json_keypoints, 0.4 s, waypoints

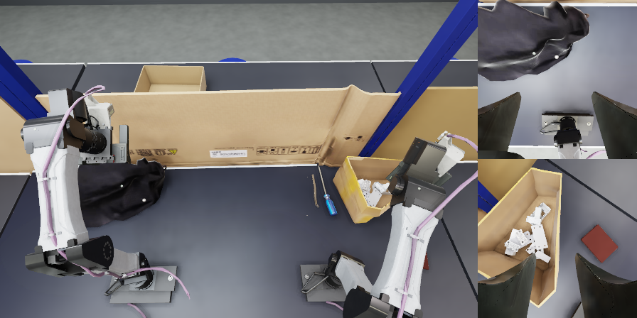R 205 -485 289, 42 -70 -58, -83 -56 8, 48. L 276 356 316, 47 1 -88, 2 -100 0, 87. Camera -104 -3 922, 53 0 -85, -1 -100 0
{"right": {"points": [154.3, -400.7, 358.0, 232.8, -465.9, 286.1, 176.2, -504.0, 291.4]}, "left": {"points": [220.0, 354.7, 422.3, 277.5, 303.0, 316.1, 274.8, 410.0, 316.5]}}

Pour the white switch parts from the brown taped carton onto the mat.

{"right": {"points": [150.7, -402.3, 357.8, 227.4, -473.1, 289.5, 169.0, -508.0, 294.2]}}
